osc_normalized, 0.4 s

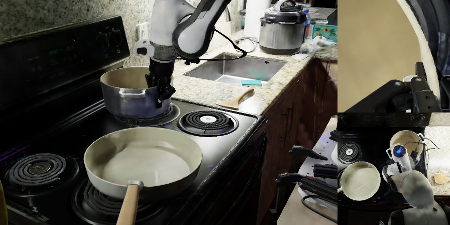R 592 43 119, 16 -6 -98, -91 37 -18, 5. Camera -16 1007 594, 46 -79 -41, -86 -51 0

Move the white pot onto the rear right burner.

[0.000, 0.003, 0.001, 0.000, 0.000, 0.000, 0.90]
